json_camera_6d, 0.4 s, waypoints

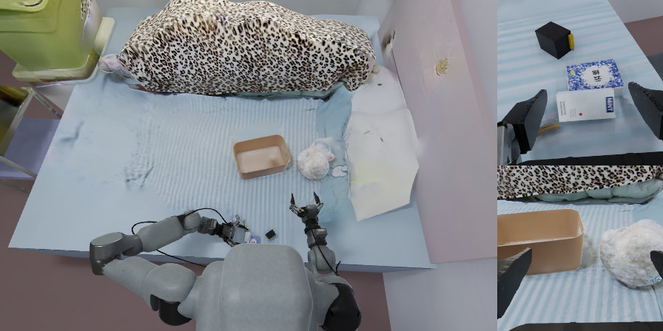R 245 124 1178, -9 -77 63, 100 -7 6, 100. L -13 353 1278, 81 36 46, -18 90 -39, 71. Camera 1354, 1 -41 -91
{"right": {"position": [0.245, 0.124, 1.178], "rotation": [-0.001, -0.635, -0.772, 0.996, -0.071, 0.057], "gripper": 0.100}, "left": {"position": [-0.013, 0.353, 1.278], "rotation": [0.557, -0.233, -0.798, -0.183, 0.902, -0.391], "gripper": 0.071}}

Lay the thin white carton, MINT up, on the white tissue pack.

{"right": {"position": [0.245, 0.124, 1.178], "rotation": [-0.001, -0.635, -0.772, 0.996, -0.071, 0.057], "gripper": 0.100}, "left": {"position": [-0.010, 0.362, 1.300], "rotation": [0.599, -0.230, -0.767, -0.184, 0.893, -0.411], "gripper": 0.045}}
